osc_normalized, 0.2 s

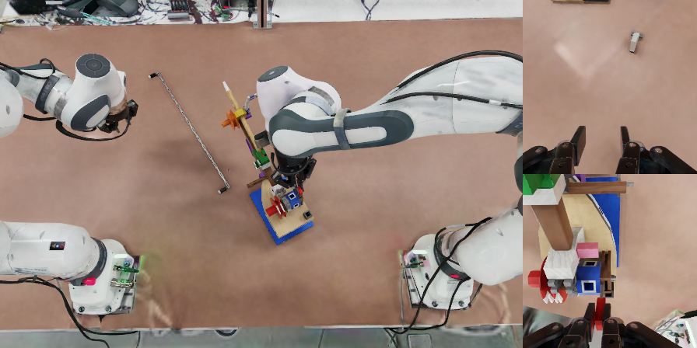R 174 -85 207, -46 -22 -86, 46 -89 -2, 10. L 425 479 133, 10 25 -96, 71 -70 -11, 37. Camera -85 18 1042, 34 0 -94, -1 -100 -1

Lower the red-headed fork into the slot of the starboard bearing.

[0.002, 0.002, 0.003, 0.000, 0.000, 0.000, 1.00, 0.084, 0.064, -0.043, 0.026, -0.083, -0.083, 0.13]
